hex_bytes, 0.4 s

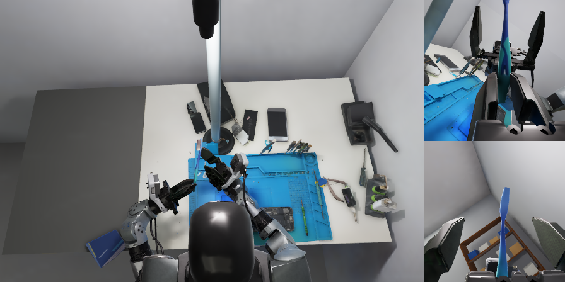R -25 773 287, -57 -75 34, -23 54 81, 82. L -58 839 236, 86 -25 45, 24 -58 -78, 15. Camera 1028, 0 92 40, 100 0 0

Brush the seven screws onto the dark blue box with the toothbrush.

7DF8238357D77A281A805800800800800800800FFF
